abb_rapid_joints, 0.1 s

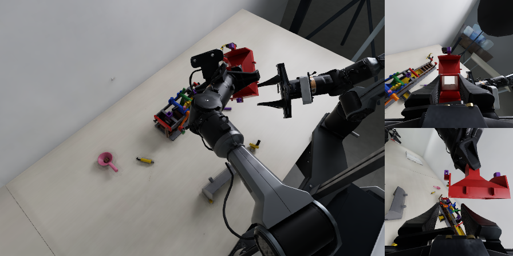R joints 41 68 -17 -10 -39 -25, 241 -67 245, 68 72 -12, 66 -54 53, 50. L joints -20 89 -70 -75 51 57, 316 -3 341, 26 -90 -34, -75 -41 51, 34. Camera 103 413 797, 34 -40 -85, -76 -65 0
T_ROB_R: MoveAbsJ [40.8,68.3,-16.5,-9.7,-38.8,-25.3], vmax, fine, tool0;
T_ROB_R: g_MoveTo 49.9;
T_ROB_L: MoveAbsJ [-20.5,89.2,-70.4,-75.1,51.2,56.9], vmax, fine, tool0;
T_ROB_L: g_MoveTo 33.9;

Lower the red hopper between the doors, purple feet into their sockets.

T_ROB_R: g_MoveTo 50.1;
T_ROB_L: MoveAbsJ [-20.9,89.4,-69.8,-77.0,51.0,57.9], vmax, fine, tool0;
T_ROB_L: g_MoveTo 0.0;
